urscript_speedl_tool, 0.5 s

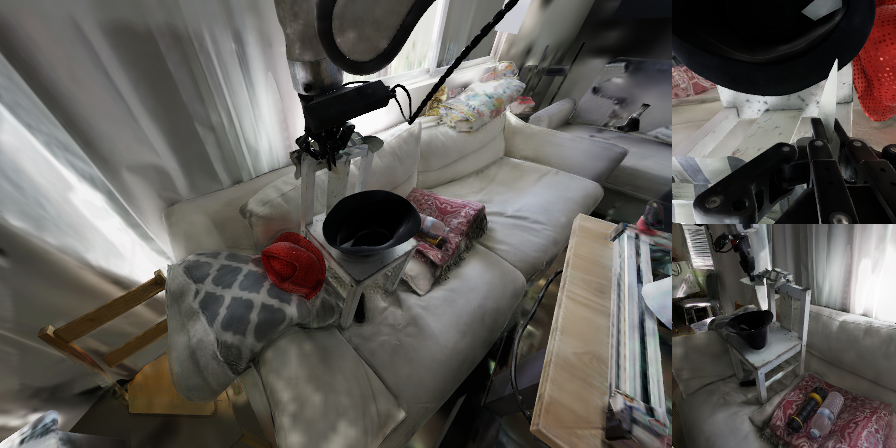R -28 252 480, 5 98 18, -89 12 -44, 5. Camera 757, -4 68 73, 100 6 0

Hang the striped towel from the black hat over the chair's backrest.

speedl(in_tool([0.002, 0.002, 0.008, 0.01, 0.01, -0.01]), a=5)
rq_move(255)
